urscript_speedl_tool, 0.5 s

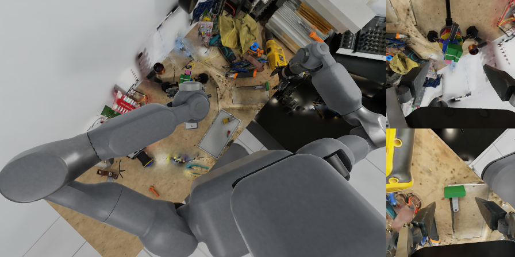R 420 1022 367, -15 99 -1, 11 1 -99, 70. L -28 775 251, -7 90 43, -99 -3 -10, 87. Camera 1094, 0 99 12, 100 0 0

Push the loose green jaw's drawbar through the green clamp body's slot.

speedl(in_tool([0.007, 0.000, 0.015, -0.01, 0.00, 0.01]), a=5) # right
rq_move(53) # right
speedl(in_tool([0.000, 0.000, 0.000, 0.00, 0.00, 0.00]), a=5) # left
rq_move(1) # left
